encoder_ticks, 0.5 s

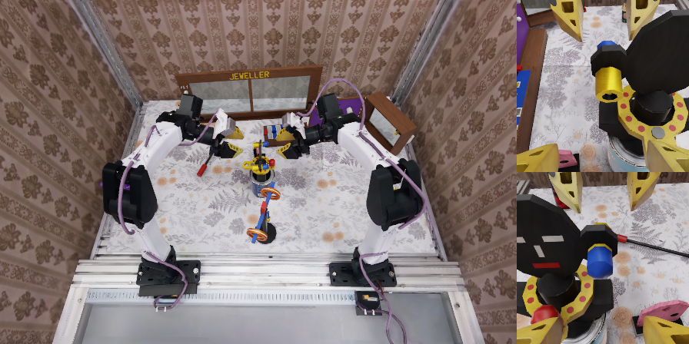R joints 15 102 83 -40 -60 -54, 351 -52 222, -1 91 -42, 100 0 -2, 45. L joints -16 102 86 -47 61 62, 355 75 225, 0 -90 -43, -100 0 0, 48. Camera -172 -22 947, 50 4 -86, 2 -100 -4
2219,3206,2995,1593,1360,1431,45,1867,3210,3023,1509,2744,2749,48

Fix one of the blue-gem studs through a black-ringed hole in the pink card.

2226,3202,2998,1598,1361,1439,46,1858,3209,3015,1521,2756,2736,48
